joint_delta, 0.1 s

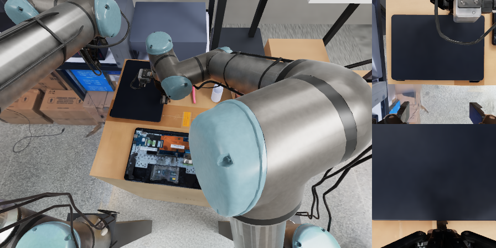R joints 114 -58 98 -130 -90 120, 518 72 19, 0 -1 -100, 99 -11 0, 0. L joints 75 -77 95 -109 -90 -98, 586 290 199, 0 0 -100, -99 11 0, 87. Camera 73 -8 769, 41 0 -91, 1 -100 0

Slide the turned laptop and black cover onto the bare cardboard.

R503503495502500503500 L500500500500500500499
